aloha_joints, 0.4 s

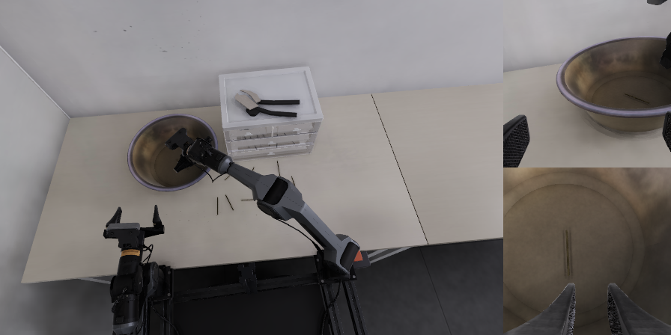R joints 60 140 -133 -12 55 13, 403 164 124, 45 31 -83, 67 -74 9, 23. L joints -1 0 0 1 16 7, 182 307 191, 98 5 -20, 2 -99 -15, 99. Camera -115 -32 988, 46 -2 -89, -9 -100 -2
[-0.013, 0.008, 0.006, 0.019, 0.275, 0.117, 1.00, 1.055, 2.444, -2.319, -0.210, 0.962, 0.229, 0.23]

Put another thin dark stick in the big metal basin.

[-0.013, 0.008, 0.006, 0.019, 0.275, 0.117, 1.00, 1.045, 2.267, -2.127, -0.268, 1.090, 0.317, 0.24]
